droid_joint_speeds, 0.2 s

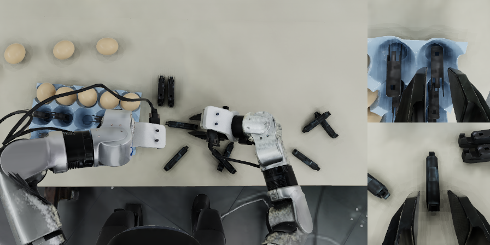R joints -37 -36 24 20 10 7 70, 290 -74 12, 10 81 -57, 99 -13 -1, 28. L joints -99 45 -90 -13 -39 73 -46, 248 83 44, -2 4 -100, -100 3 3, 22. Camera 152 -2 864, 17 -6 -98, 0 -100 6

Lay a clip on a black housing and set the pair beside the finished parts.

[0.00, 0.01, 0.01, 0.02, -0.01, -0.02, -0.01, 0.67, 0.11, -0.02, -0.02, 0.05, 0.04, -0.05, 0.07, 0.74]
